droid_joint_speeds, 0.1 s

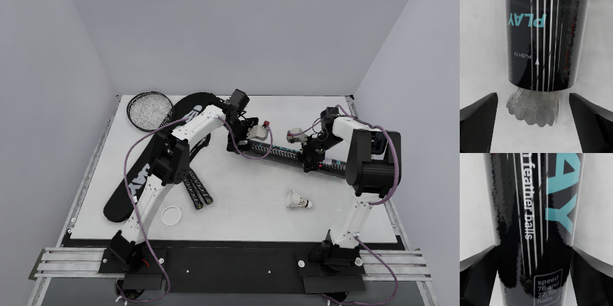R joints -7 112 75 -48 -26 -77, 366 -296 29, 11 42 -90, 97 -25 0, 68. L joints -35 146 134 -57 23 67, 447 -42 49, 7 -50 -87, -95 22 -20, 80. Camera -163 -7 854, 57 1 -82, 1 -100 -1

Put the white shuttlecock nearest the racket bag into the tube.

[0.00, 0.00, 0.00, 0.00, 0.00, 0.00, 0.54, -0.03, -0.17, 0.03, -0.24, 0.02, -0.04, 0.00]
